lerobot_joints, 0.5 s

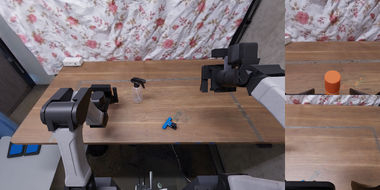R joints 1 73 72 -41 1 0, 341 -247 234, 75 0 -66, 0 -100 1, 72. L joints -1 119 42 71 0 0, 502 242 57, 100 -2 -9, -2 -100 0, 72. Camera -66 37 637, 69 1 -73, -1 -100 -2
{"right_j1.pos": 0.6, "right_j2.pos": 72.6, "right_j3.pos": 72.3, "right_j4.pos": -40.8, "right_j5.pos": 0.6, "right_j6.pos": 0.0, "right_grip.pos": 97, "left_j1.pos": -0.7, "left_j2.pos": 118.6, "left_j3.pos": 42.4, "left_j4.pos": 70.8, "left_j5.pos": 0.4, "left_j6.pos": 0.3, "left_grip.pos": 97}

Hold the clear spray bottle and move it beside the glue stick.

{"right_j1.pos": 0.6, "right_j2.pos": 72.6, "right_j3.pos": 72.3, "right_j4.pos": -40.8, "right_j5.pos": 0.6, "right_j6.pos": 0.0, "right_grip.pos": 97, "left_j1.pos": -3.6, "left_j2.pos": 109.3, "left_j3.pos": 30.4, "left_j4.pos": 73.2, "left_j5.pos": 0.2, "left_j6.pos": 0.0, "left_grip.pos": 100}
